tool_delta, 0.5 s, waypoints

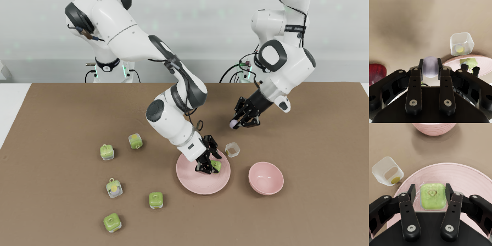R 138 838 432, 62 78 -9, -28 11 -95, 54. L 214 791 582, -56 81 -18, 27 -2 -96, 26. Camera 880, 2 81 59, 100 -2 0

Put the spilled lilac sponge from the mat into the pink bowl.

R500500500500500500499 L511665474502501499482
